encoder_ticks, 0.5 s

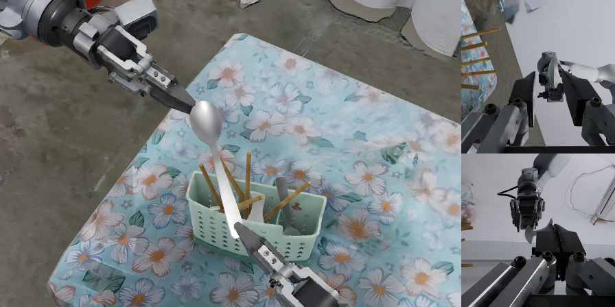R joints 10 26 -92 95 -51 14 69, 387 -85 338, 20 94 27, -22 -22 95, 3. L joints -42 -45 108 -83 -136 35 53, 487 51 347, -2 -98 -19, -23 -18 96, 28. Camera 159 -217 868, 47 30 -83, 54 -84 0
2161,2344,1006,3130,1473,2204,2832,3,1569,1540,3273,1105,500,2443,2654,28

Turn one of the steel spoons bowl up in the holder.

2161,2344,1007,3130,1473,2204,2832,0,1544,1497,3323,1092,458,2406,2657,27
